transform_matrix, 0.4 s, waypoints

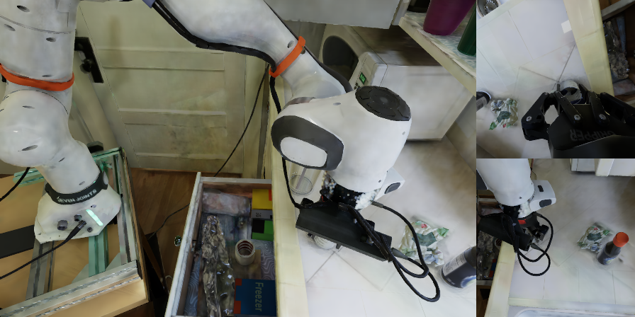R 496 -379 34, 3 -1 -100, -65 76 -3, 46. Camera 211 -565 555, 27 66 -70, 92 -38 0
matrix: -0.759 -0.651 0.027 0.496 -0.651 0.759 -0.015 -0.379 -0.011 -0.029 -1.000 0.034; gripper: 0.046

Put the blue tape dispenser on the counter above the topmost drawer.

matrix: -0.761 -0.647 0.037 0.503 -0.648 0.761 -0.036 -0.385 -0.004 -0.051 -0.999 0.028; gripper: 0.007
